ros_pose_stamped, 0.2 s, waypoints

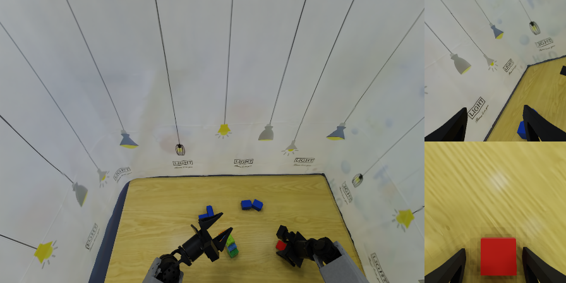R 372 -227 15, 27 42 -87, 82 -58 -2, 55. L 387 16 254, 61 -79 6, -63 -53 -57, 54. Base. Camera 157 60 931, 64 -1 -77, 0 -100 1
right_pose: {position: {x: 0.3717, y: -0.2265, z: 0.0149}, orientation: {x: -0.860, y: -0.441, z: -0.224, w: 0.127}}
right_gripper: {position: 0.0554}
left_pose: {position: {x: 0.3871, y: 0.0164, z: 0.2538}, orientation: {x: 0.497, y: -0.473, z: 0.719, w: 0.112}}
left_gripper: {position: 0.0537}
base: {forward: 0.0000, left: 0.0000, turn_left: 0.000}

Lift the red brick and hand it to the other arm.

right_pose: {position: {x: 0.3727, y: -0.2271, z: 0.0146}, orientation: {x: -0.859, y: -0.441, z: -0.225, w: 0.126}}
right_gripper: {position: 0.0560}
left_pose: {position: {x: 0.3871, y: 0.0164, z: 0.2539}, orientation: {x: 0.497, y: -0.472, z: 0.720, w: 0.112}}
left_gripper: {position: 0.0547}
